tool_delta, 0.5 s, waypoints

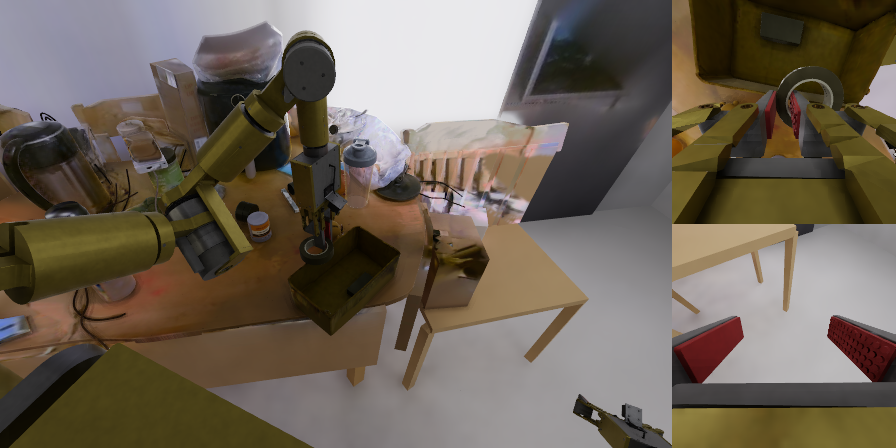R 621 813 272, 33 69 64, 91 -4 -42, 83. L -26 469 480, 4 100 -3, -54 0 -84, 15. Base. Head 24 42. Camera 578, 0 66 75, 100 0 0

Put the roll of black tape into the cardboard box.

R501500500 L551521501499502520494 B500500498 E499500
